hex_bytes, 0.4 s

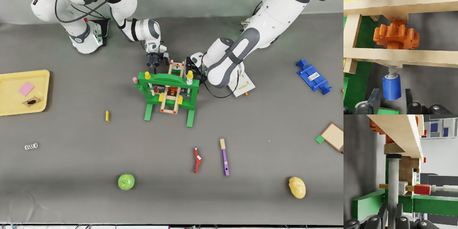R -144 1002 507, 0 19 -98, -3 -98 -19, 12. L 48 1007 470, -44 87 -21, 1 24 97, 33. Camera 1061, -4 95 32, 100 4 0

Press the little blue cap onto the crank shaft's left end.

800800800800800800FFF81580182680A81B7DD98C
